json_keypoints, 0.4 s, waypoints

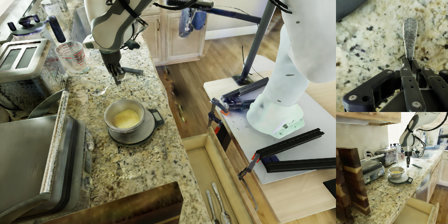R 563 -316 33, -1 0 -100, -46 89 1, 10. Camera 509 365 556, -17 -64 -75, -97 25 0
{"arm": {"points": [564.1, -316.8, 153.0, 570.4, -329.6, 32.9, 556.5, -303.2, 33.0]}}

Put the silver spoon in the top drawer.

{"arm": {"points": [562.2, -316.3, 183.9, 566.0, -325.0, 63.9, 556.7, -307.2, 64.0]}}
